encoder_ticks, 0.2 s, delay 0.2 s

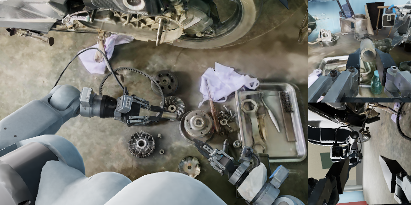R joints -19 47 -65 89 118 -23 -33, 308 102 314, -4 99 -12, 6 -12 -99, 45. L joints 99 -54 -40 -91 -37 -30 62, 308 221 322, 58 -81 -4, -81 -58 -2, 20. Camera 74 48 1208, 25 24 -94, 69 -73 0
1829,2588,1313,3063,3392,1781,1667,45,3169,1429,1589,1015,1624,1706,2754,20

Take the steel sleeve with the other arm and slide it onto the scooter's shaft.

1871,2536,1281,3139,3368,1822,1774,46,3222,1382,1514,987,1661,1721,2680,0
